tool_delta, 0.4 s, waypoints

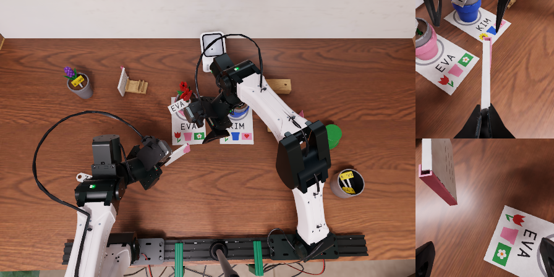R -4 789 304, -58 74 -34, -46 5 89, 87. L -96 763 205, 63 64 44, 58 -1 -81, 6. Camera 926, 3 94 33, 100 -3 0

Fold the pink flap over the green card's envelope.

R480480468480500521501 L533471495508501497494
